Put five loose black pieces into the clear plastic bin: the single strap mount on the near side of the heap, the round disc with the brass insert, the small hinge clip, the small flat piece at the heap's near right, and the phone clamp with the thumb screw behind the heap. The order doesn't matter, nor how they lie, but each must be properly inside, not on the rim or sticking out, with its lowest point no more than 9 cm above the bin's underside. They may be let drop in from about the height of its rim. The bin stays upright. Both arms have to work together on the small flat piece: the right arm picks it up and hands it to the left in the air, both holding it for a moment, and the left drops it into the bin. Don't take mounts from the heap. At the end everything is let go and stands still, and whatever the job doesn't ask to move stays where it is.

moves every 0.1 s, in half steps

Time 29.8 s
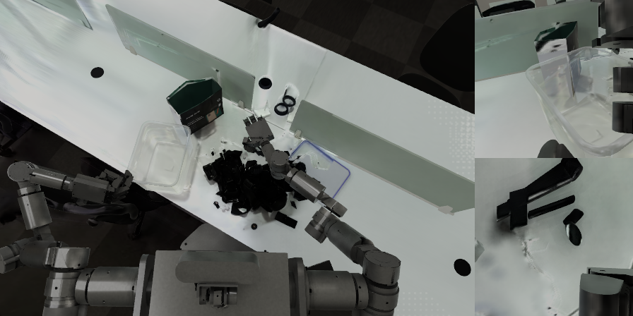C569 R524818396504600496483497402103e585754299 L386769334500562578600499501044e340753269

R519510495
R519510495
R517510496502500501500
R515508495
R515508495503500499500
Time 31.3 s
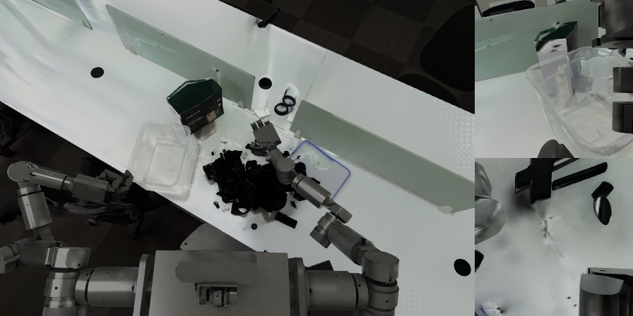C569 R532823395505600499483500402102e590759295 L386769334500562578600499501044e340753269

R503504499
R503504499
R502504501
R502506501
R503506499
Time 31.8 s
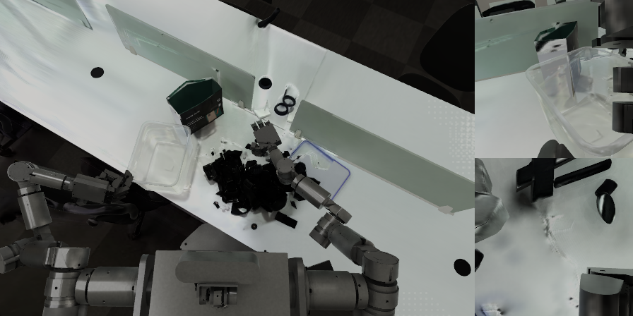C569 R533824395505600499483500402102e590760295 L386769334500562578600499501044e340753269

R503504499
R503504499
R503504499
R503504499
hold
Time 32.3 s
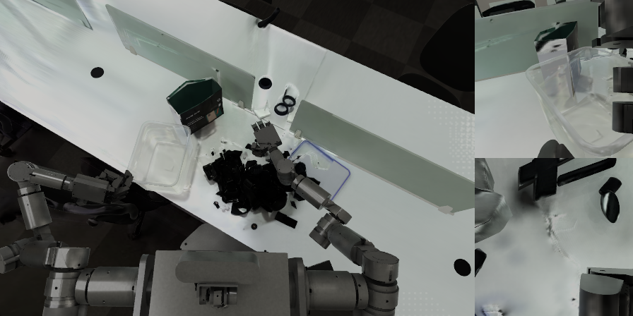C569 R533825395505600499483500402102e590760294 L386769334500562578600499501044e340753269

hold
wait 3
R500506500
R500510500
R500508500
R500506500
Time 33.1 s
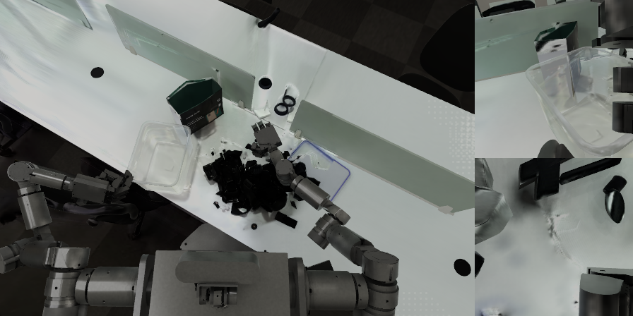C569 R533827395505600499483500402102e588760294 L386769334500562578600499501044e340753269

R501506498
R499506497
R498506499
R500504500
R500504500
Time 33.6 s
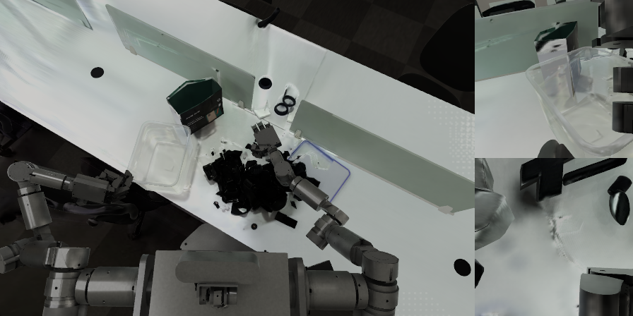C569 R533829394505600499483500402102e587761293 L386769334500562578600499501044e340753269

R500504500
R500504500
R500506500
R500506500
R500504500
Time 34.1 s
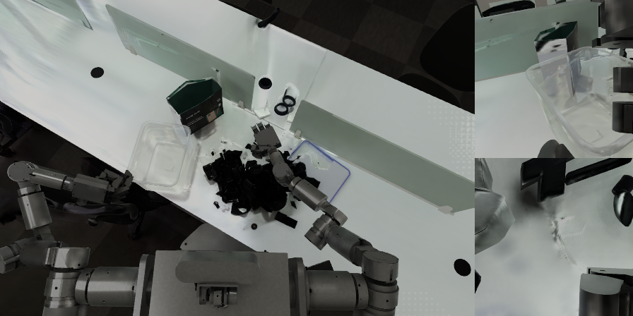C569 R533830394505600499483500402102e586761293 L386769334500562578600499501044e340753269

R500504500
R502504501
R500504500
R500504500
hold
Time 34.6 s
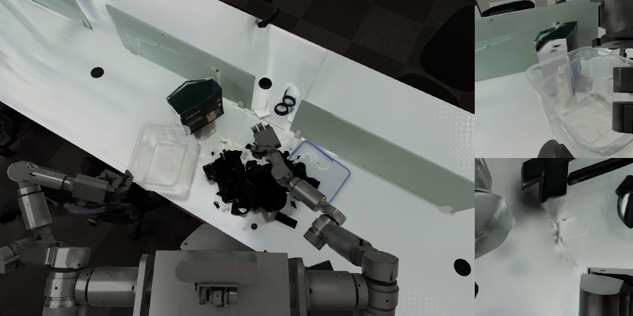C569 R533831394504600499483499402102e585761293 L386769334500562578600499501044e340753269

hold
hold
hold
R501500503501500498486
R500500504501500498486
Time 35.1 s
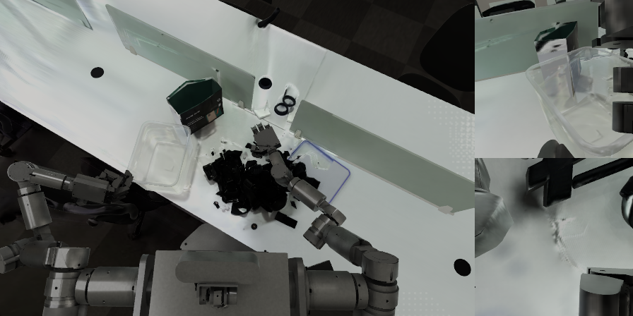C569 R533831394505600499483500401089e585760293 L386769334500562578600499501044e340753269

R498502504
R500502504
R500502504
R500500504
hold
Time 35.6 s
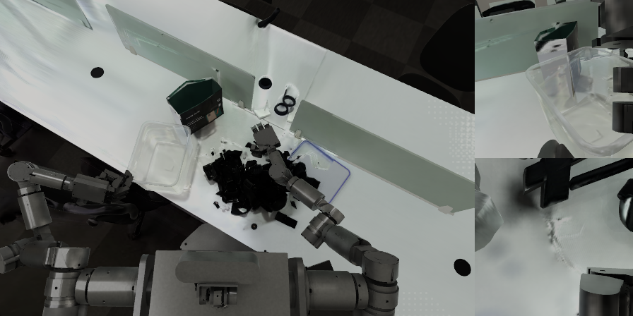C569 R533831395505600499483500401088e583759294 L386769334500562578600499501044e340753269

hold
hold
hold
R500502500500500500474
R500504500500500500474
R500504500500500500489
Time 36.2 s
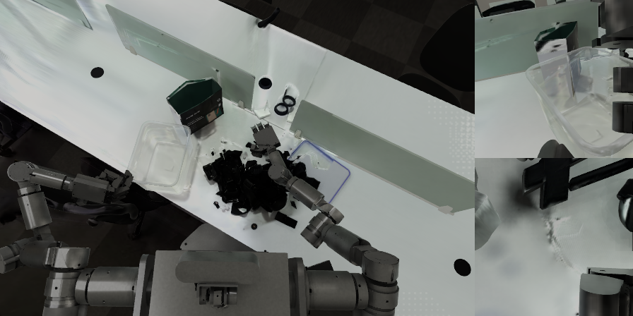C569 R533831396505600499483500402086e582759294 L386769334500562578600499501044e340753269

R500502500500500500489
R499502502500500500489
hold
hold
hold
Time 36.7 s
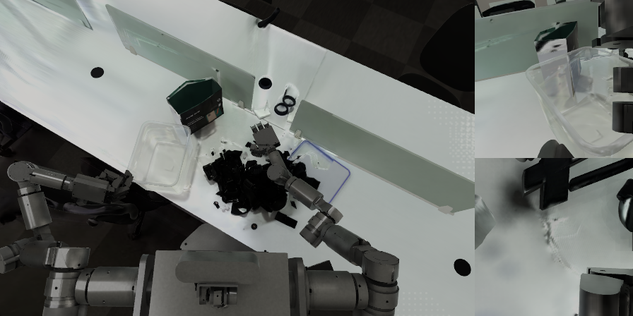C569 R532831396505600500483500402086e582758295 L386769334500562578600499501044e340753269

hold
R499488497
R501476498
R499468497
R500458500
R498474499
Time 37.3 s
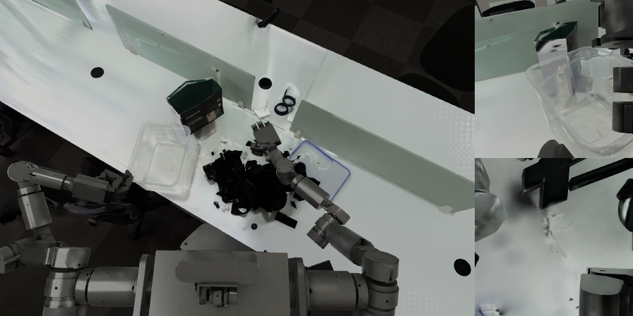C569 R533825395505600499483500401086e588760294 L386769334500562578600499501044e340753269

R499496497
hold
hold
hold
R425428518511492515490e476488510
R270254535531474550490e430458527
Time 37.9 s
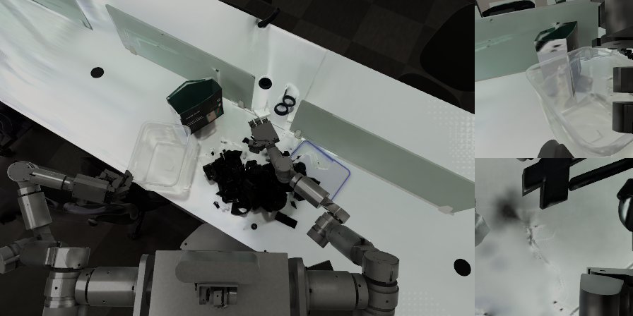C569 R520811398494600504487504401086e586758295 L386769334500562578600499501044e340753269

R314296523526478541490e443466521
R308250492529472545490e435454520
R369324490519480532490e453466513
R396350478517482522490e463470510
R449422487508492512490e481484505
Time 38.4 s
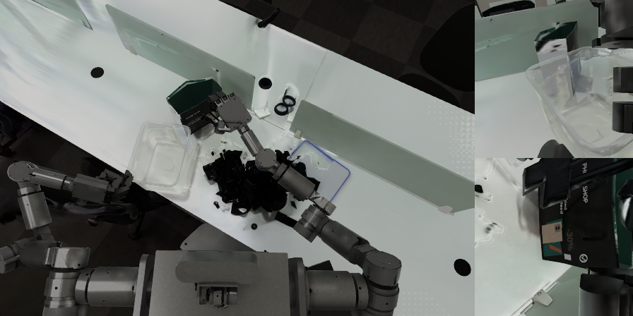C569 R481762397461590519502521402086e573749300 L386769334500562578600499501044e340753269

R481470494504498506490
R504504502
hold
hold
R466516473495492502490e488500497
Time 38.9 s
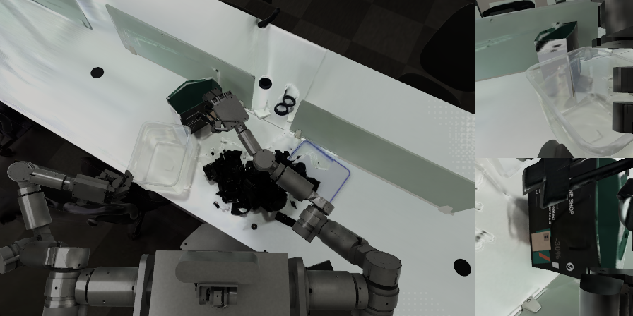C569 R479760396459589519503522402086e570749299 L386769334500562578600499501044e340753269

R384548399481478509490e457506479
R310568317470466515490e424508459
R293554277466460518490e411504449
R323524292471464518490e420498449
R391504362482478512490e448496465
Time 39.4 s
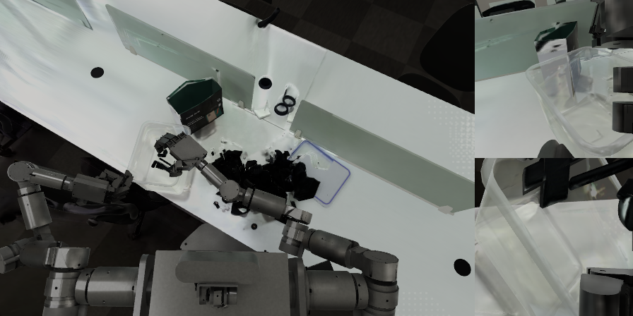C569 R434771349447583482531499405086e554750290 L386769334500562578600499501044e340753269

R461496449496492505490e479498487
R494500493
hold
hold
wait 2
R501502503
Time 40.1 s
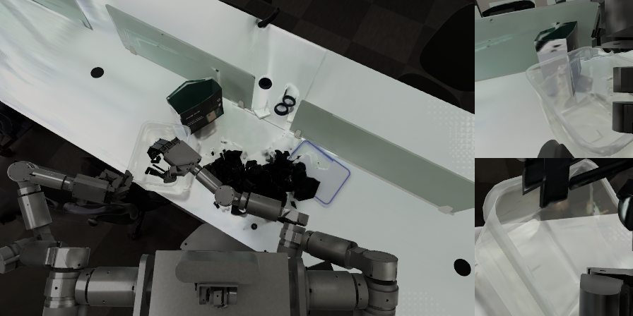C569 R432771345446582480533499406087e551749288 L386769334500562578600499501044e340753269

R502502505
R501502507
R501502507e495504491
R503504508e495504491
Re499496502 Le501500498
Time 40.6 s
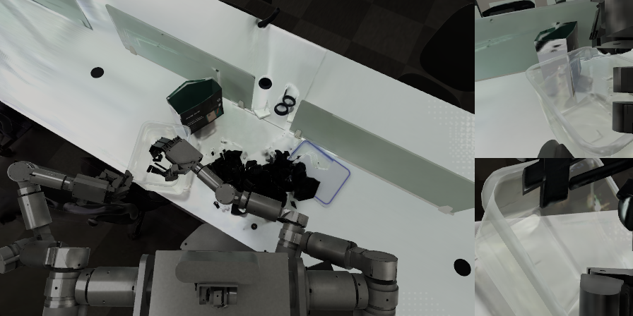C569 R432773347446582480533498406086e551750287 L386769334500562578600499501044e340753269

R501502503
R502502505
R502502505
R500502504
R500502504
